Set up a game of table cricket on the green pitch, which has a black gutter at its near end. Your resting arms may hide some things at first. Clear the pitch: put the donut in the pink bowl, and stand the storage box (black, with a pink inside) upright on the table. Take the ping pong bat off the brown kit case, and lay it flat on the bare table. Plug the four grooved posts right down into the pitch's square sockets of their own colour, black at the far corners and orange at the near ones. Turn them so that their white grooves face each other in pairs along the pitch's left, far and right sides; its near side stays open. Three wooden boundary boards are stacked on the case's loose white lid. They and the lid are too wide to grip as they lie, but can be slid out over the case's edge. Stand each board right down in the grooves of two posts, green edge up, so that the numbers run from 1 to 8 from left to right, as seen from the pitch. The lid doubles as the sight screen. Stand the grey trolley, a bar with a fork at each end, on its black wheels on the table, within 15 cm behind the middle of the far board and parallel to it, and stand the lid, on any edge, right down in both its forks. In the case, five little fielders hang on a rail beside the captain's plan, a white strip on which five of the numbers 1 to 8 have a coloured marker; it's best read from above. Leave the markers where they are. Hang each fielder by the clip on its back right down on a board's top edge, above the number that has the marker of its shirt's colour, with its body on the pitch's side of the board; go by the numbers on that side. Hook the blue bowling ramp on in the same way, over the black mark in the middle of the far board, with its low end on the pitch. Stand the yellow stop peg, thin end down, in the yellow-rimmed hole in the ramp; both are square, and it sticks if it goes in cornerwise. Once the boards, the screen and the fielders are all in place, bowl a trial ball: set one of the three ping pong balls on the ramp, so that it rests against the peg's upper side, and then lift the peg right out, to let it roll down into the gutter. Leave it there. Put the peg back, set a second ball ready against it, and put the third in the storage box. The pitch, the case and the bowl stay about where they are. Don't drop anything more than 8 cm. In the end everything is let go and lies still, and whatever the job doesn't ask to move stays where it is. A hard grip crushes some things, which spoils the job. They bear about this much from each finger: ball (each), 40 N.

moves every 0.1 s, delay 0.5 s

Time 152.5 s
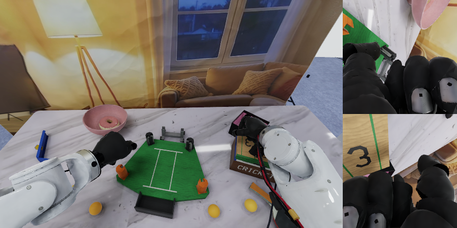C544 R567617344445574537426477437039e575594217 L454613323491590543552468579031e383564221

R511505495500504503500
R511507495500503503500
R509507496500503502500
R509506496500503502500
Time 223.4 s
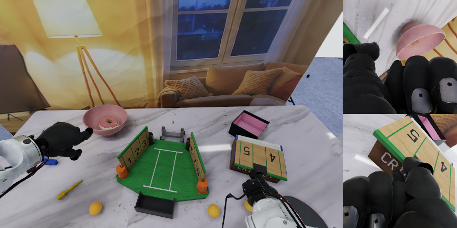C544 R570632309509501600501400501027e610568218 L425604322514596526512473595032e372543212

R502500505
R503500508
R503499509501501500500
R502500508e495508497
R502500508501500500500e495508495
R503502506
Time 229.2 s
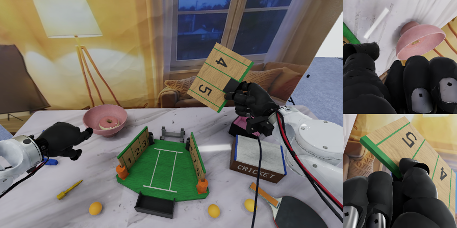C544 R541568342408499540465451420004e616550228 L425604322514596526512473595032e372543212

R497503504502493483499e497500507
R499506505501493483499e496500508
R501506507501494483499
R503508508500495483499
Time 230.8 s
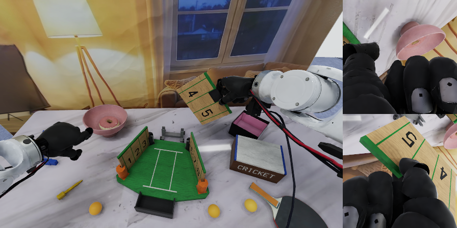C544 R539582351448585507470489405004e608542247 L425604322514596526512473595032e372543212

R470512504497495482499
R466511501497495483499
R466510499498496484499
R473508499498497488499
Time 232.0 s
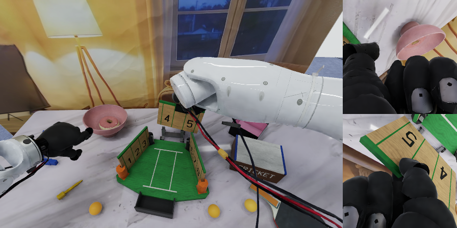C544 R510596353514599495479498402004e573533274 L425604322514596526512473595032e372543212

R495510498499500498499
R496508499499500498499
R496508499500500498499
R497508498500500498499
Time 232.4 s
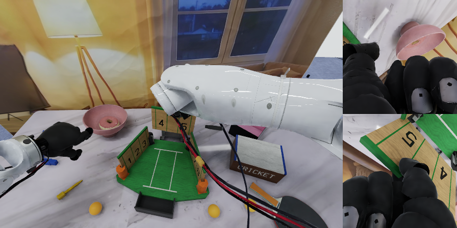C544 R505600352520598496481500402004e566533276 L425604322514596526512473595032e372543212

R497508498500500498499
R498506499
R499504500
R501502501
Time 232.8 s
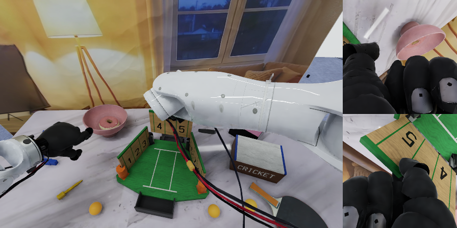C544 R502603351523597495481500402004e562535276 L425604322514596526512473595032e372543212

R501502500
hold
hold
hold
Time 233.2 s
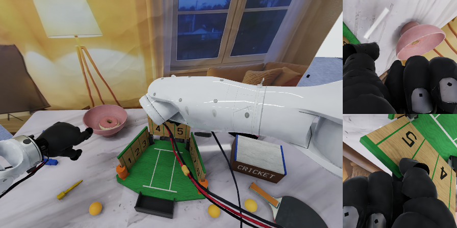C544 R501605351524597495481500402004e560535276 L425604322514596526512473595032e372543212

hold
hold
R500503500501500499499
R499506500502500499499
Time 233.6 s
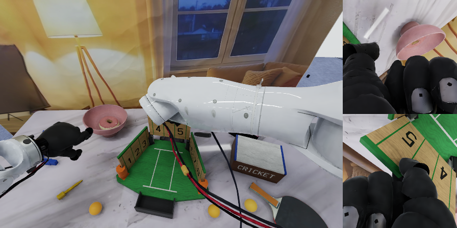C544 R501605351525597495481500402004e560536276 L425604322514596526512473595032e372543212

R498508500503499499499
R499506500
R499503498
R499500499
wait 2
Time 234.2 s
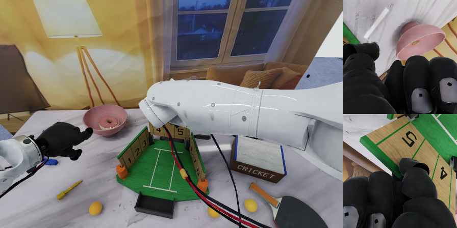C544 R501607352526597499481504402004e559536276 L425604322514596526512473595032e372543212

R499503499
R499506499
R499507499
R500507500
R500507500
R501507500
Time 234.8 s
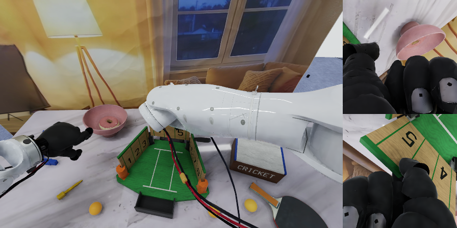C544 R501608351526597499482504402004e559537276 L425604322514596526512473595032e372543212

R500508499
R500508499500501501499
R500507499
R501507500
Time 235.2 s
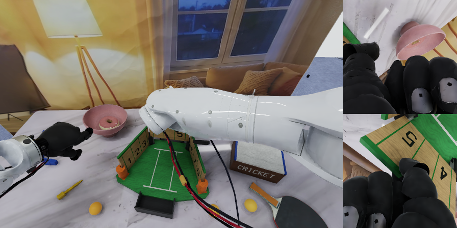C544 R501610351526597499482504402004e559539276 L425604322514596526512473595032e372543212

R500507500
R500507499
R500507499
R500508500
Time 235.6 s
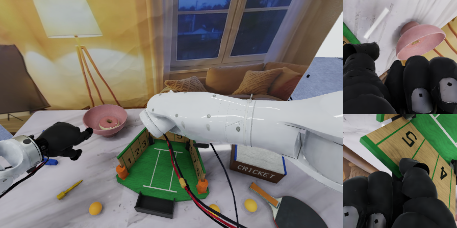C544 R501613351525597499481504402004e558540276 L425604322514596526512473595032e372543212

R500507500
R500507499
R500508499
R500508499
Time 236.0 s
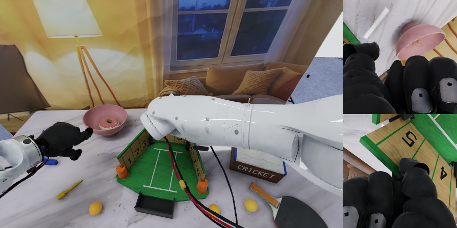C544 R501615351525597499481504402004e558542275 L425604322514596526512473595032e372543212

R500507499
R500508499
R500507499
R500508499
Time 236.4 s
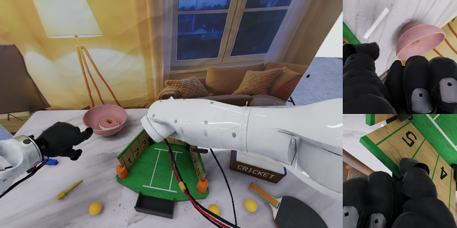C544 R500618351525597499481504402004e557543275 L425604322514596526512473595032e372543212

R500508499e499510497
R500508499e500509497
R500505499
hold
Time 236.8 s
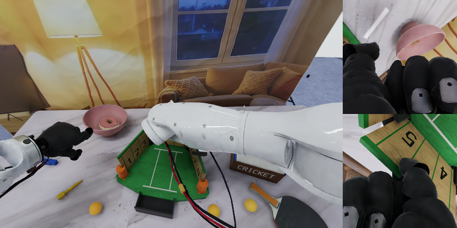C544 R501620351525597499481504402004e556545274 L425604322514596526512473595032e372543212

hold
R500501499
R500501499
R500501499
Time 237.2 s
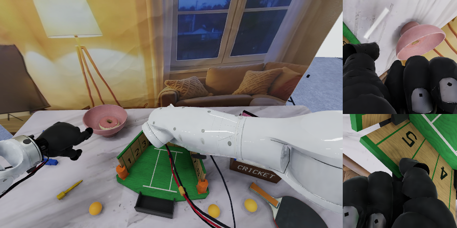C544 R501623351525597500481505402004e556547274 L425604322514596526512473595032e372543212

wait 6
R500501499500500500529
R500501499500500500529
R500500500501500500516
R501498502
R501498502
R501499502
hold
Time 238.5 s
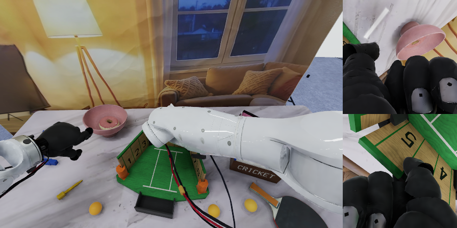C544 R500623350525597499481504402025e556548274 L425604322514596526512473595032e372543212

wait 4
R507483499500502503500
R515466497501505506500
R525470497503508510500
R530484495504509512500
R525496494502507509500
R524498493501507510500
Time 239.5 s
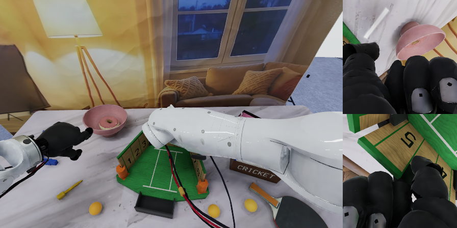C544 R501621350524597499480504402027e560547273 L425604322514596526512473595032e372543212

R528496492502509512500
R525497494502508509500
R523498493502508510500e526518480
R528498492503509513500e530522474
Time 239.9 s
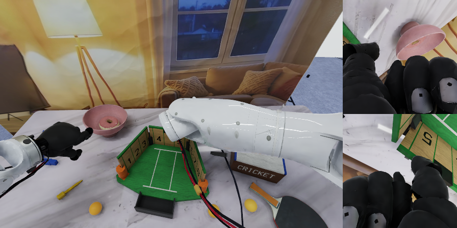C544 R512613350512599502469506405027e572545272 L425604322514596526512473595032e372543212

R526501493501508510500
R525501493501508509500
R529498493503510512500
R527501494502508509500
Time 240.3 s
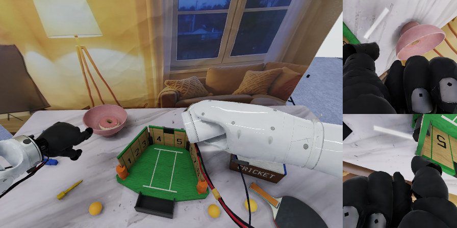C544 R522611347497600506457504410027e585549265 L425604322514596526512473595032e372543212

R525502493502508510500
R529501493503509513500
R526503494502508509500
R526504494502508509500e510515474
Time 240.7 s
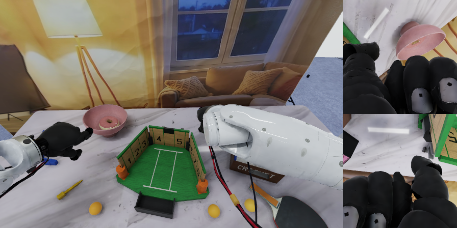C544 R533610346484598511446501416027e594555257 L425604322514596526512473595032e372543212

R529503493503509512500e511516468
R528504493501508509500
R526505493501508509500
R529504494503510512500
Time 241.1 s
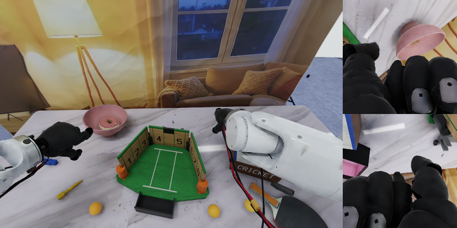C544 R544610344472594518436496423027e602559246 L425604322514596526512473595032e372543212

R527505494502508508500
R527506494502508509500
R530506494503509512500
R528507494502508508500
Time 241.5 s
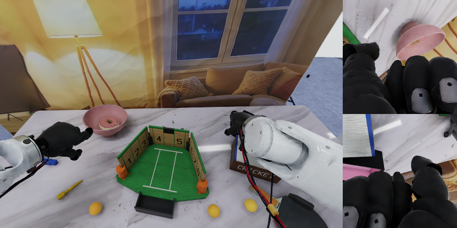C544 R555611341460588526429488431027e606564235 L425604322514596526512473595032e372543212

R528508494502508508500
R527507494503508510500
R529508494502509508500
R520511495501506506500
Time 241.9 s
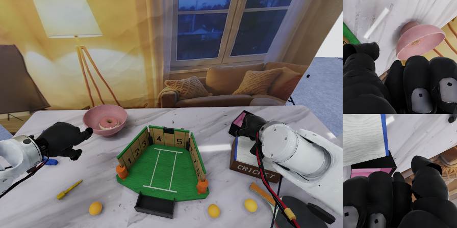C544 R567613339451580535423479440027e609566226 L425604322514596526512473595032e372543212

R513513497501504504500
R510513498500503503500
R506510498500502503500
R505507499500502503500
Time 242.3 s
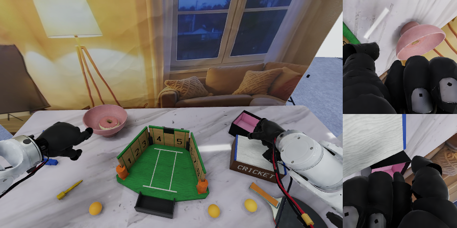C544 R578615337446572544419471448027e610567218 L425604322514596526512473595032e372543212

R504507499
R505506499501501502500
R505506499501502502500
R504507499
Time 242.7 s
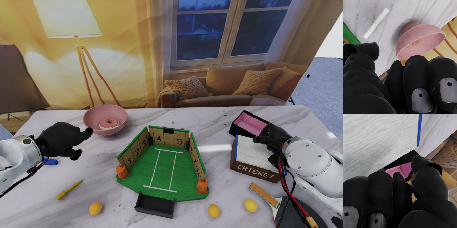C544 R582620337445569547419468451027e610569216 L425604322514596526512473595032e372543212

R501504499
hold
hold
hold
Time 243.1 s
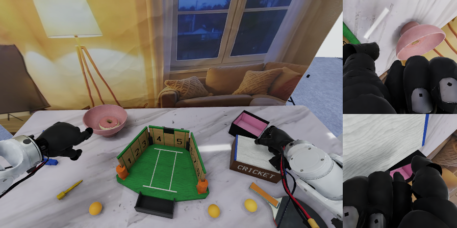C544 R584622336444567549418467453027e609569215 L425604322514596526512473595032e372543212

hold
R498509500500500501471
R497519500500500501471
R497519497
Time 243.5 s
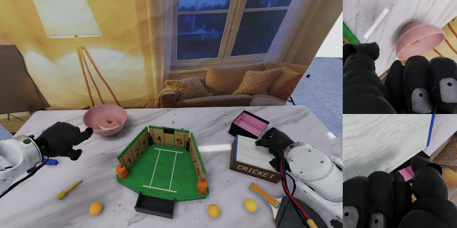C544 R584624336444567549418466453027e609570214 L425604322514596526512473595032e372543212

R497512494
R498508493
R497509492
R494505488
R492505482
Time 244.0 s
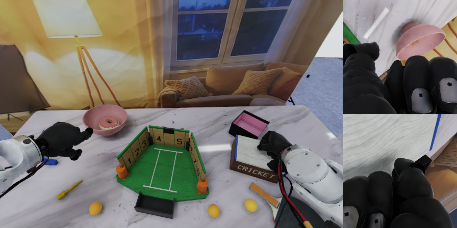C544 R584628336444566549419466453000e608572214 L425604322514596526512473595032e372543212

R493505481
R495505483
R496505485
R498505490
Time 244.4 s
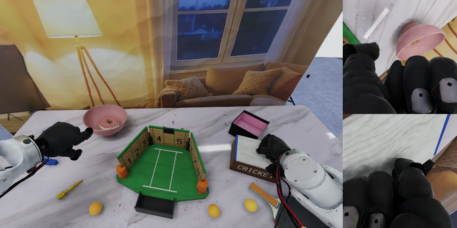C544 R583630334444566550418467453000e608572212 L425604322514596526512473595032e372543212

R498505492
R498505491
R497505489
R497505489
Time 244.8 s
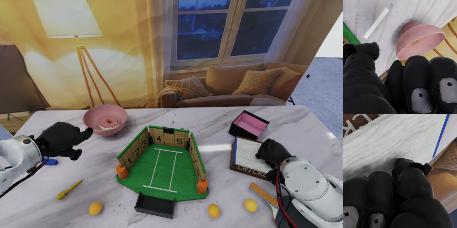C544 R580630328444566550419466453000e609571209 L425604322514596526512473595032e372543212

R498505489
R499505492
R499505495
R500505496
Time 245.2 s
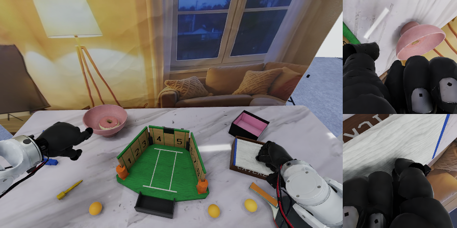C544 R580630326444566550419466453000e609571208 L425604322514596526512473595032e372543212

R500504496
R500504497
R500505497
R500504497
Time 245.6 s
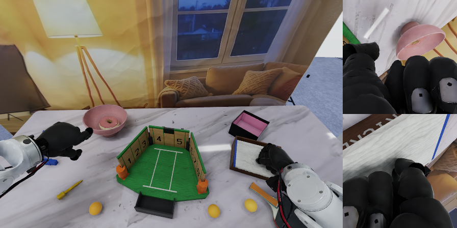C544 R579630324444566550419466453000e610570206 L425604322514596526512473595032e372543212

R500504497
R499487496500501502500
R498469496501501504500
R496471498506501510500
R496483497509502514500
R496496492507505515500
R495495493507506516500
R494494494507506516500
R495495494507507515500
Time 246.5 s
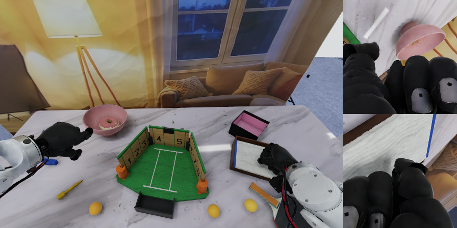C544 R578622323439559552421461452000e611568203 L425604322514596526512473595032e372543212

R495495495506508516500
R495495495505508516500
R495494495505509515500
R495495495505510515500
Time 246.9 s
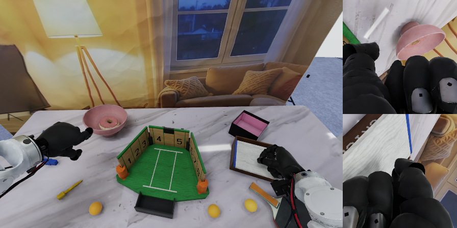C544 R575621319432539562428448454000e609570196 L425604322514596526512473595032e372543212

R494495495504510515500
R495495495503510515500
R495494495503511515500
R496495495502512515500
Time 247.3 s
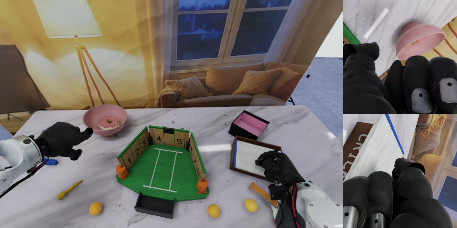C544 R573620317433518572437436457000e603575190 L425604322514596526512473595032e372543212

R495496496501512514500
R495496496501512514500
R495496496500512514500
R495497496499512514500
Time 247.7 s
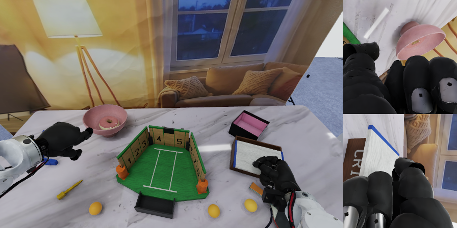C544 R571619314442502582446424463000e596580185 L425604322514596526512473595032e372543212

R495497496499513514500
R496499496498513513500
R495501496498513513500e479509499
R495501497497512513500
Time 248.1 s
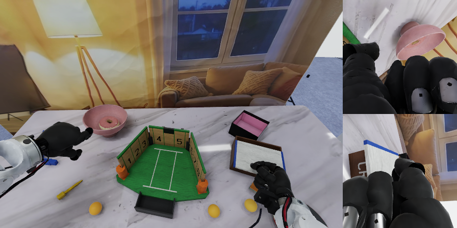C544 R568619312458492590457414472000e587585182 L425604322514596526512473595032e372543212

R494505497496512513500
R495508498496512513500
R495513498496511512500
R497515498497510509500
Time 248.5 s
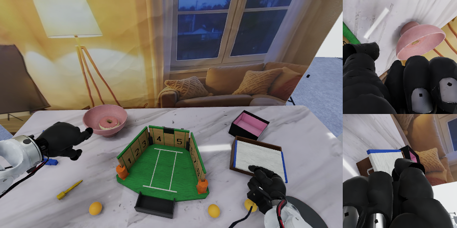C544 R567621309478489597471406483000e577589180 L425604322514596526512473595032e372543212

R498515499497508507500
R498508500498504504500
R501504504499503503500
R502505506499504503500
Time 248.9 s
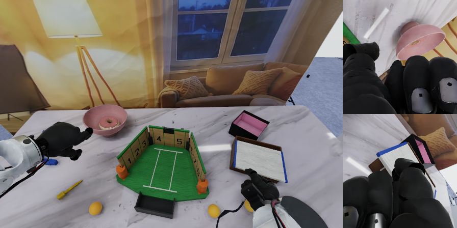C544 R564625307495494600487401493000e568592181 L425604322514596526512473595032e372543212

R504505507499504502500
R504504507499503502500
R504503506499503502500
R503503506499503502500
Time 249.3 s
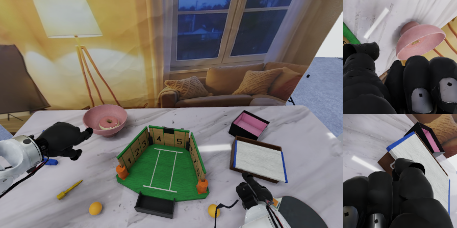C544 R563630307503497600494400498000e563594182 L425604322514596526512473595032e372543212

R503504506499503503500
R503501505
R503499503
R502498502
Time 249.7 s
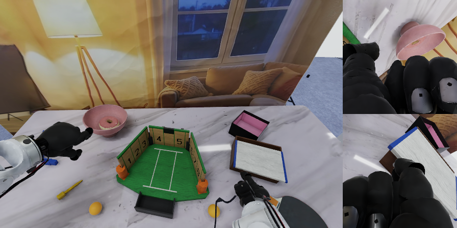C544 R563633309507500600497400500000e561595185 L425604322514596526512473595032e372543212

R502498501
R503498501
R503498501
R502498501
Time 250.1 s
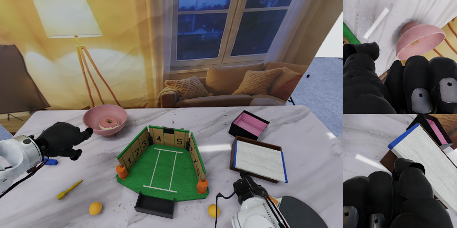C544 R564634310509501600500400501000e560596187 L425604322514596526512473595032e372543212

hold
hold
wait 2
R500500500500500500532
R500500500500500500532
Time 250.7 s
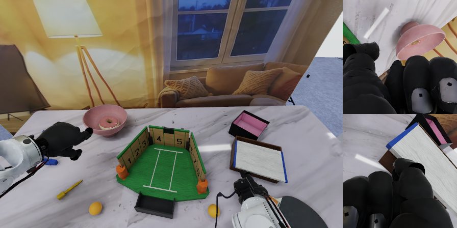C544 R564634310509501600500400501000e560596187 L425604322514596526512473595032e372543212

R500500500500500500518
hold
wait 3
R501500505
R502500508501500500500
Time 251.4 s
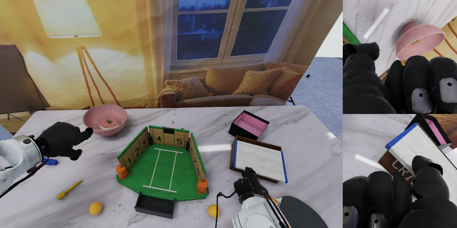C544 R564634310509501600500400501029e560596187 L425604322514596526512473595032e372543212

R503501508
R503501507
R503500507501500500500
R503500507
R503501506
R502501504
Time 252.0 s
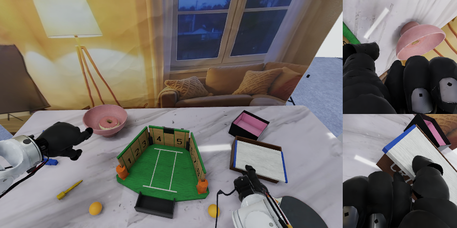C544 R565634313509500600500400500029e560596189 L425604322514596526512473595032e372543212

hold
hold
hold
hold
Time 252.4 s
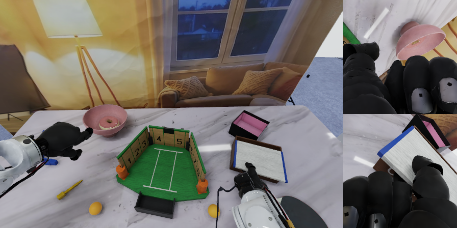C544 R566634315510499600500400499029e560597191 L425604322514596526512473595032e372543212

R500500500501500500469
R500500500501500500469
hold
hold
hold
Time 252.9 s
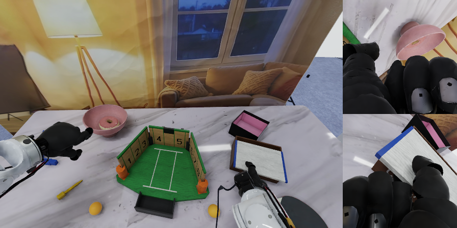C544 R566634316510499600500400499029e560597191 L425604322514596526512473595032e372543212

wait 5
R497482498502498498499
R494464496504497496499
R490467502509494493499
R487481508513491491499
R487491508512490490499
R488492508511491489499
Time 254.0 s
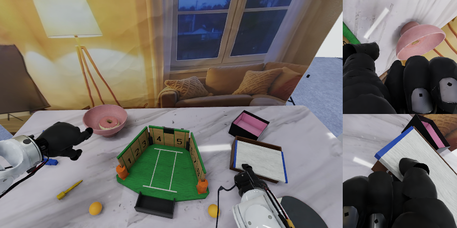C544 R566632315509498600499400498005e561596190 L425604322514596526512473595032e372543212

R488491508511491489499
R488491509511490489499
R493494506506494494499
R497498502
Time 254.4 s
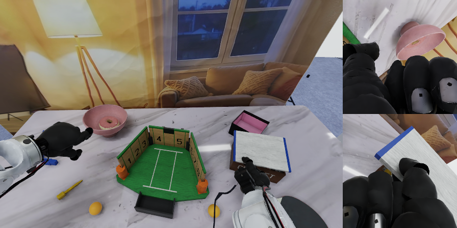C544 R562621317497481598488403481005e565595188 L425604322514596526512473595032e372543212

R498498501
R499498501
R499498501
R499498501
